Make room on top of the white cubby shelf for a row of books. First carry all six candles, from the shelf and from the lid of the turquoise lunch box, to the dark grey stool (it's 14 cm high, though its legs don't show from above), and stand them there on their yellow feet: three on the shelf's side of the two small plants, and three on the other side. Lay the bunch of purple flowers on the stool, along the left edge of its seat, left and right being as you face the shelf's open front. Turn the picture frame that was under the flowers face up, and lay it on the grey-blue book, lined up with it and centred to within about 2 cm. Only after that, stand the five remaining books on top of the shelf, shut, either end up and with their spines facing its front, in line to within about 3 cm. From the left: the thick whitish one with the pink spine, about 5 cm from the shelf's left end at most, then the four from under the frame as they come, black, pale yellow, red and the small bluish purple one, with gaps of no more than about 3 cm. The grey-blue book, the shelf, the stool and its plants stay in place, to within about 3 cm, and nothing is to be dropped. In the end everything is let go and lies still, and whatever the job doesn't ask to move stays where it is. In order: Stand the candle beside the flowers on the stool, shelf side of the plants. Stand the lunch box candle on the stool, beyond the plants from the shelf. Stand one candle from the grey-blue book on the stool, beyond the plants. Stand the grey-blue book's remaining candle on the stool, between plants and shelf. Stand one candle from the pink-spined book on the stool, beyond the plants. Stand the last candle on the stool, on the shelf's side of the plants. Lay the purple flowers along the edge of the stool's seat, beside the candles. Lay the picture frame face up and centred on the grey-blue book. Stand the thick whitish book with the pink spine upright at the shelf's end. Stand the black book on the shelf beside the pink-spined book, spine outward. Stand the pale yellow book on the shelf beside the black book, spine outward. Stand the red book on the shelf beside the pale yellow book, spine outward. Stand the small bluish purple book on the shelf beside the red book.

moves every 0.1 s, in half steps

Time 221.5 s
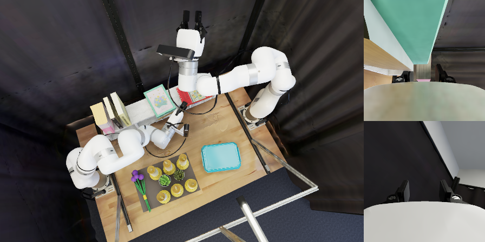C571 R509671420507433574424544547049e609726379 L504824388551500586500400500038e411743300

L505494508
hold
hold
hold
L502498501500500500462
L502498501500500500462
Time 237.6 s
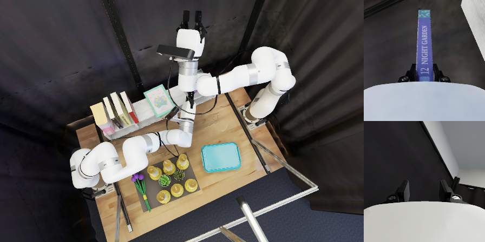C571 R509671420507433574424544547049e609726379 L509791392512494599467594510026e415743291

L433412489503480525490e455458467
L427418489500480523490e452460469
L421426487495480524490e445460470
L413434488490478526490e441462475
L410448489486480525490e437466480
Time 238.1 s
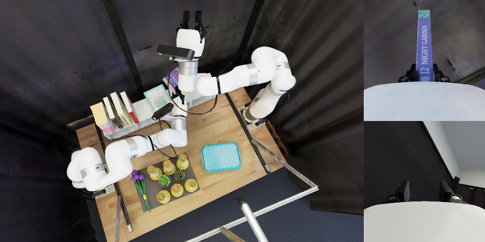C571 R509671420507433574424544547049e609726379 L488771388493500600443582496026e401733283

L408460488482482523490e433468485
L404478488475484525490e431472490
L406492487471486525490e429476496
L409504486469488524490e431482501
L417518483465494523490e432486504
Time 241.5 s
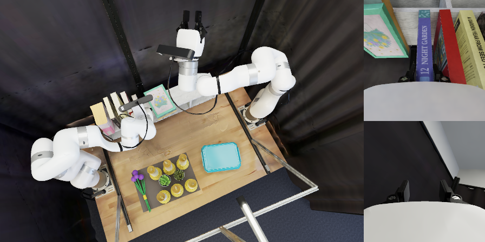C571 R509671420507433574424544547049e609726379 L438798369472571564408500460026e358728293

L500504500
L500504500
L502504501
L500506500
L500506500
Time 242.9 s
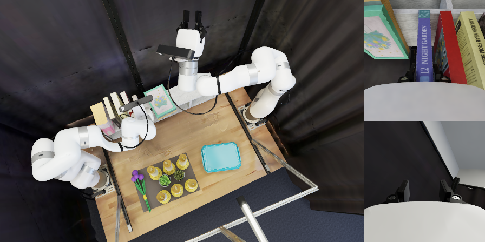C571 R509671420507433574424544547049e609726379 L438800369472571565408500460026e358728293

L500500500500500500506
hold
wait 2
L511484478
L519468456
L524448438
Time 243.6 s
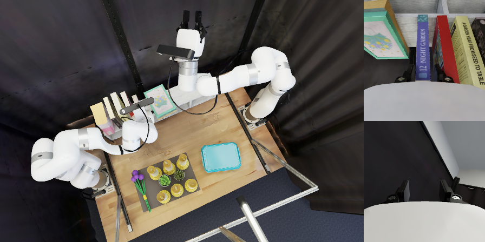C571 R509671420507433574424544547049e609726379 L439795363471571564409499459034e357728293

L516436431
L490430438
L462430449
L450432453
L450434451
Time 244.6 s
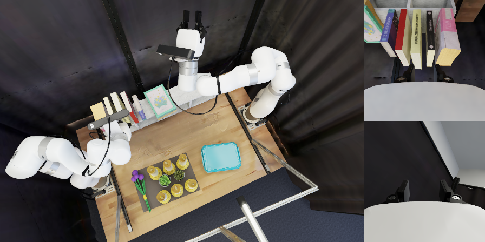C571 R509671420507433574424544547049e609726379 L418762336471571564409499460034e337735296

L464448467
L479472481
L496490494
hold
hold
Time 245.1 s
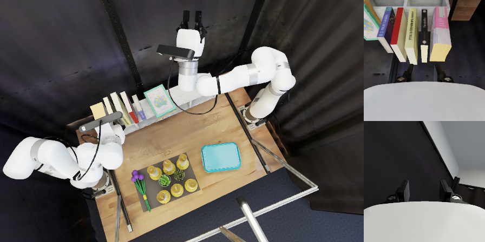C571 R509671420507433574424544547049e609726379 L413756332472571565408500460034e335736296

hold
hold
hold
hold
hold
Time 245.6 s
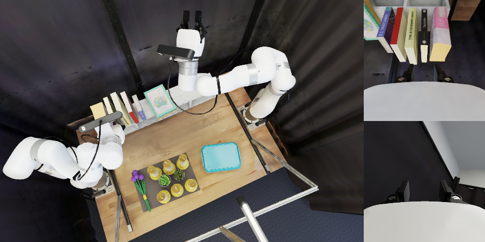C571 R509671420507433574424544547049e609726379 L413756332472571565408500460033e334736296

hold
hold
hold
hold
hold
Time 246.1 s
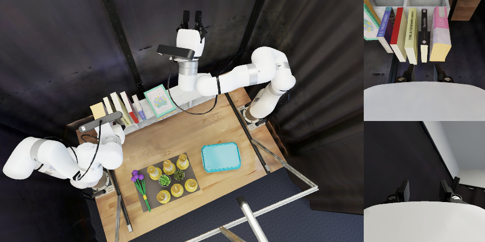C571 R509671420507433574424544547049e609726379 L413756332472571565408500460033e334736296

done
